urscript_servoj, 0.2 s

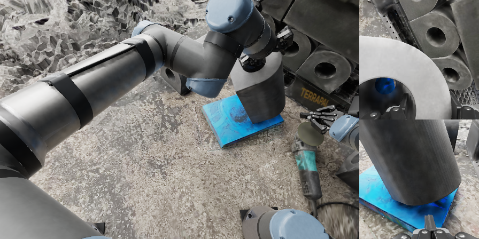R joints -131 -97 -133 -37 145 -87, 365 -507 143, 56 60 -57, 73 -68 0, 1. L joints -125 -107 -91 -29 66 -54, 468 -317 344, 28 -69 -67, 4 -68 73, 53. Camera 67 11 755, 45 -7 -89, -8 -100 4
servoj([-2.2821, -1.6873, -2.3277, -0.6496, 2.5261, -1.5119]) # right
rq_move(252) # right
servoj([-2.1787, -1.8733, -1.5839, -0.5044, 1.1525, -0.9506]) # left
rq_move(101) # left

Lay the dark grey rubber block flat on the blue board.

rq_move(251) # right
servoj([-2.1360, -1.8330, -1.6812, -0.4076, 1.0916, -0.9501]) # left
rq_move(198) # left
